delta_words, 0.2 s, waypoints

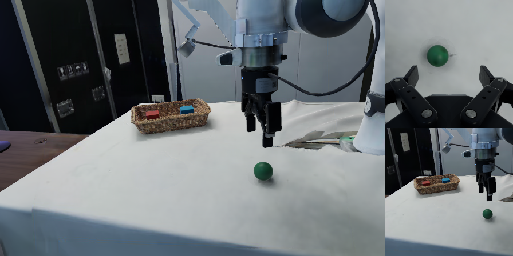R 131 253 522, 0 100 0, -18 0 98, 87. Camera 350, -3 38 93, 100 9 0

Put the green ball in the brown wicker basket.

R right 1 down 8 near 7 tipaway 0 open 1
